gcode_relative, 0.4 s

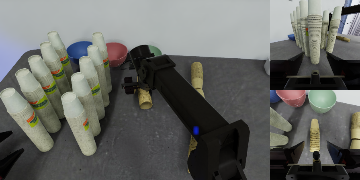R 569 -39 91, 55 6 -83, 18 -98 5, 76. L 299 329 102, 77 -63 -11, -63 -78 0, 76. Camera 72 -47 607, 68 7 -73, 10 -100 0

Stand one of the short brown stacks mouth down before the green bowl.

T1 G91 G1 X-0.7 Y-0.3 Z-1.9 A-0.1 B-0.2 C-0.2 S76.5
T2 G91 G1 X0.6 Y0.0 Z0.1 A0.0 B0.0 C0.0 S76.0
